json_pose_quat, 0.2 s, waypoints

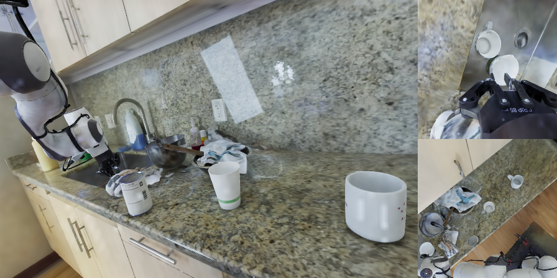R 665 468 183, 30 10 -95, 94 17 31, 33. Camera 89 -351 499, 86 45 -25, 42 -89 -18
{"arm": {"position": [0.665, 0.468, 0.183], "rotation": [0.086, 0.631, 0.759, 0.135], "gripper": 0.033}}

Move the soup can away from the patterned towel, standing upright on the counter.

{"arm": {"position": [0.625, 0.439, 0.250], "rotation": [0.085, 0.637, 0.757, 0.117], "gripper": 0.074}}
